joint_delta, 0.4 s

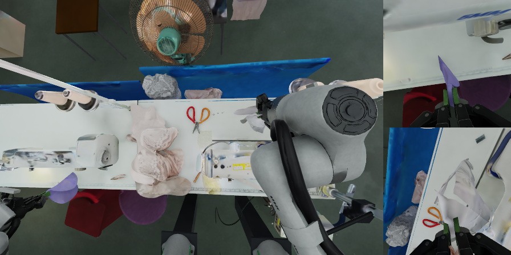R joints 8 26 5 -76 -3 109 78, 711 -105 328, 12 2 -99, -89 -44 -12, 10. L joints 53 28 13 -92 -21 123 77, 346 868 204, 22 0 -98, 1 -100 0, 9. Camera 635 86 902, 5 10 -99, 0 -100 -10

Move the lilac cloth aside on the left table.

R518570499591500522541491 L525578485583479495517491
